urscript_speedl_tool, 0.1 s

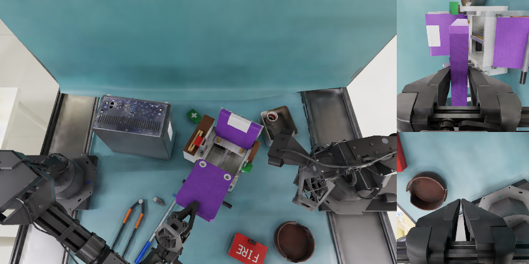R 259 613 138, -1 100 0, 47 0 88, 0. L -13 654 83, 59 28 75, -16 96 -24, 20. Camera 860, 0 91 42, 100 0 0

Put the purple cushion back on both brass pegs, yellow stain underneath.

speedl(in_tool([0.000, 0.000, 0.000, 0.00, 0.00, 0.00]), a=5) # right
rq_move(255) # right
speedl(in_tool([0.000, 0.005, -0.001, -0.01, 0.04, 0.02]), a=5) # left
rq_move(255) # left
